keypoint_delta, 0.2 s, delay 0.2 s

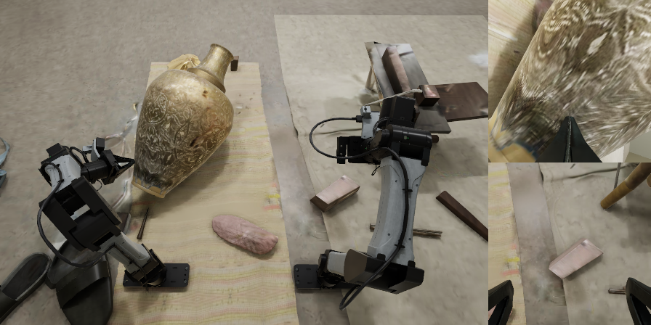R 305 642 408, 1 88 47, 100 0 -3, 98. L -375 790 468, 61 53 59, 53 -83 20, 0. Camera 950, 0 86 51, 100 0 0

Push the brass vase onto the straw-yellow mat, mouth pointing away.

R500500500495500500504500500 L509510502508501490509502488
